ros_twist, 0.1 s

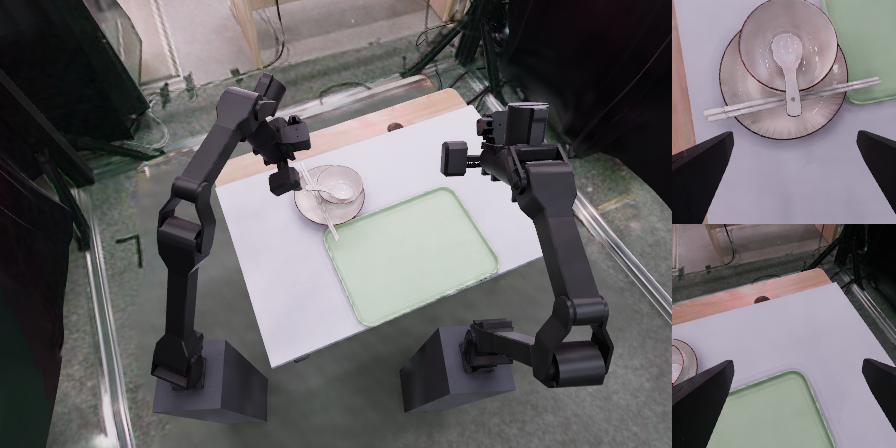R 351 -305 296, 76 2 -65, 1 -100 -1, 86. L 406 70 174, 2 -39 -92, -99 -16 4, 86. Camera -145 6 939, 47 -3 -88, -6 -100 0

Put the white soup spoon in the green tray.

right_twist: {linear: {x: 0.000, y: 0.000, z: 0.000}, angular: {x: 0.00, y: 0.00, z: 0.00}}
right_gripper: {position: 0.086}
left_twist: {linear: {x: 0.002, y: -0.055, z: -0.112}, angular: {x: -0.01, y: -0.01, z: 0.18}}
left_gripper: {position: 0.040}
